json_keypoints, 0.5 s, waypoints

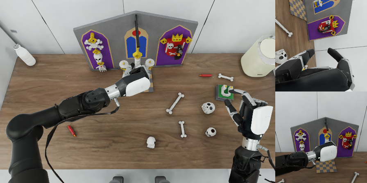R 396 -322 248, 83 41 -37, 45 -11 89, 30, tips -9 129 178, -6 180 173, -12 129 110, -34 125 105, -51 127 109. L 546 0 218, 97 6 -25, -1 -96 -27, 21, tips 52 135 169, 48 178 163, 41 131 105, 62 128 97, 78 128 96. Camera 149 0 849, 41 0 -91, -1 -100 0
{"right": {"points": [295.9, -371.9, 291.9, 384.7, -319.7, 225.4, 407.2, -325.3, 270.3], "thumb": [-9.3, 129.1, 178.5], "index": [-6.1, 180.4, 172.6], "middle": [-12.3, 129.0, 110.4], "ring": [-34.1, 125.3, 105.0], "little": [-50.8, 127.0, 108.9]}, "left": {"points": [429.8, -7.6, 249.0, 545.4, -19.9, 212.9, 545.8, 19.5, 223.9], "thumb": [51.9, 135.1, 168.9], "index": [47.7, 177.9, 162.8], "middle": [40.5, 131.3, 105.0], "ring": [62.1, 128.0, 97.0], "little": [77.9, 128.1, 95.8]}}

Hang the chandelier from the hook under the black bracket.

{"right": {"points": [295.8, -371.7, 291.8, 383.2, -319.3, 222.3, 408.7, -325.6, 273.2], "thumb": [-9.1, 129.6, 178.4], "index": [-6.1, 180.1, 172.5], "middle": [-12.3, 129.0, 110.3]}, "left": {"points": [443.2, -9.5, 247.9, 558.9, -12.3, 214.7, 559.2, 7.0, 220.0], "thumb": [52.0, 134.9, 168.9], "index": [47.6, 177.8, 162.7]}}
